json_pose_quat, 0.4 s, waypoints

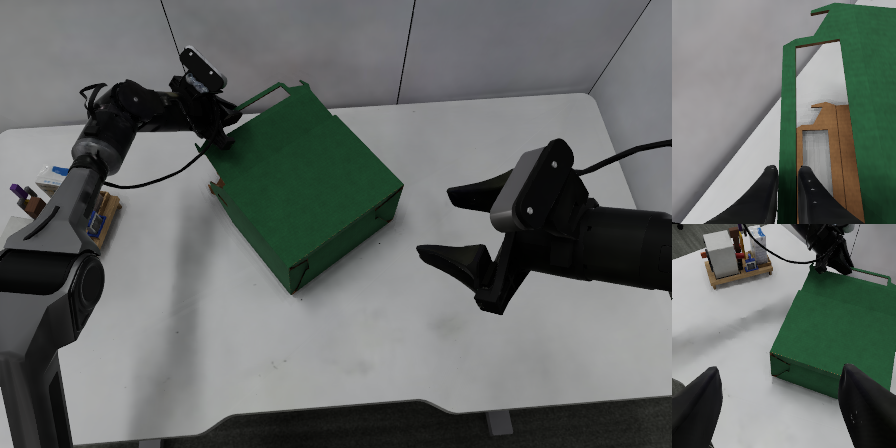R 226 -129 406, 45 72 -53, 84 -54 0, 61. L 582 130 144, 50 -52 -69, -80 -58 -14, 9. Camera 12 -15 845, 45 -2 -89, -5 -100 0
{"right": {"position": [0.226, -0.129, 0.406], "rotation": [0.234, -0.767, -0.419, -0.424], "gripper": 0.061}, "left": {"position": [0.582, 0.130, 0.144], "rotation": [0.119, 0.807, -0.442, 0.375], "gripper": 0.009}}

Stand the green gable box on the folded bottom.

{"right": {"gripper": 0.060}, "left": {"position": [0.545, 0.129, 0.225], "rotation": [-0.046, 0.758, -0.478, 0.441], "gripper": 0.000}}
